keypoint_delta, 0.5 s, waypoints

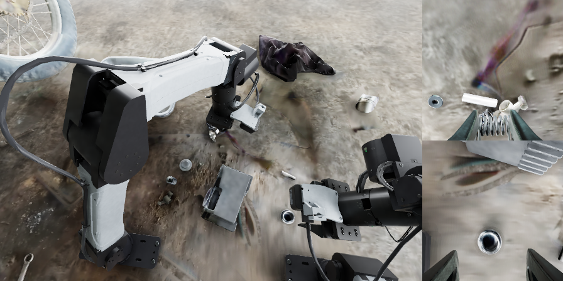R 176 452 51, -50 87 5, 8 -2 100, 54. L 11 499 305, 1 100 1, -36 1 -93, 25. Camera 562, -5 89 45, 100 5 0

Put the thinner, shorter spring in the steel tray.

R500500500 L464453532509500516496499497
